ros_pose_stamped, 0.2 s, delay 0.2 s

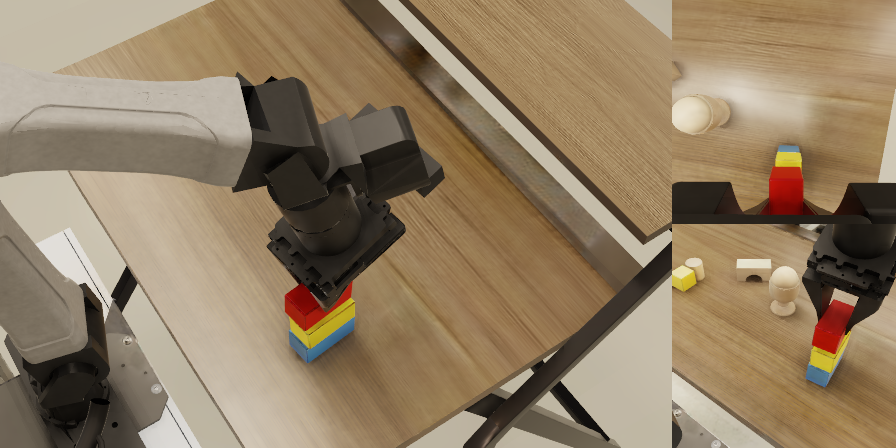R 235 -76 95, 28 7 -96, 14 -99 -3, 27. Camera -8 -486 900, 31 47 -82, 84 -55 0
pose: {position: {x: 0.2347, y: -0.0762, z: 0.0946}, orientation: {x: -0.987, y: -0.069, z: -0.146, w: 0.025}}
gripper: {position: 0.0274}

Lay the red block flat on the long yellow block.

pose: {position: {x: 0.2375, y: -0.0787, z: 0.0879}, orientation: {x: -0.984, y: -0.053, z: -0.167, w: 0.011}}
gripper: {position: 0.0000}
